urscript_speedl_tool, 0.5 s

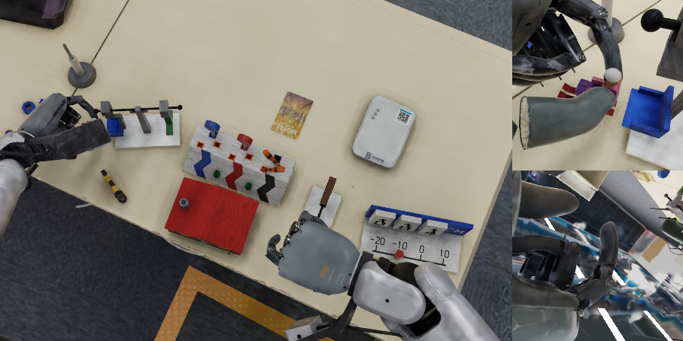R 53 986 181, -4 73 68, -100 -4 -2, 24, tips -46 149 34, -12 174 84, -19 121 31, -40 123 35, -59 115 34. L -289 1166 426, 64 77 2, 4 -1 -100, 13, tips 45 -121 81, 40 -143 117, 16 -111 61, -1 -116 67, -23 -112 66. Camera 1228, 0 96 28, 100 0 0

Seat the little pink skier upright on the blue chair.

speedl(in_tool([0.000, 0.000, 0.000, 0.00, 0.00, 0.00]), a=5) # right
rq_move(145) # right
set_thumb([0.000, 0.000, 0.000]) # right
set_index([0.000, 0.000, 0.000]) # right
set_middle([0.000, 0.000, 0.000]) # right
set_ring([0.000, 0.000, 0.000]) # right
set_little([0.000, 0.000, 0.000]) # right
speedl(in_tool([0.010, -0.001, 0.008, 0.02, -0.01, 0.01]), a=5) # left
rq_move(255) # left
set_thumb([0.000, 0.000, 0.000]) # left
set_index([0.000, 0.000, 0.000]) # left
set_middle([0.000, 0.000, 0.000]) # left
set_ring([0.000, 0.000, 0.000]) # left
set_little([0.000, 0.000, 0.000]) # left
